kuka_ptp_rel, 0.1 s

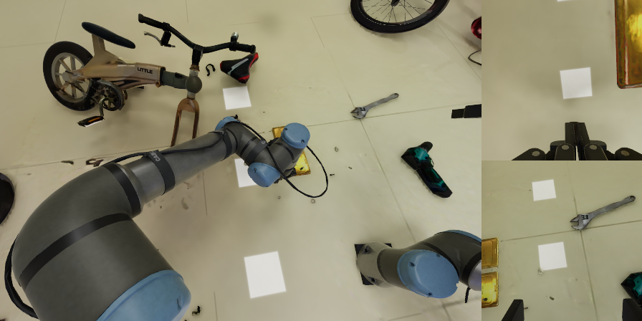R joints -72 -54 -111 -77 84 16, 375 -502 427, 49 2 -87, 1 -100 -2, 87. L joints -134 -118 -95 -63 85 -47, 318 -84 60, -11 0 -99, 4 -100 0, 6. Camera 108 74 817, 37 -2 -93, -2 -100 1

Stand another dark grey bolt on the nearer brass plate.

L: PTP_REL {A1 2.30, A2 -3.45, A3 5.35, A4 -5.71, A5 -5.60, A6 -0.66}
L: GRIP(0.0)
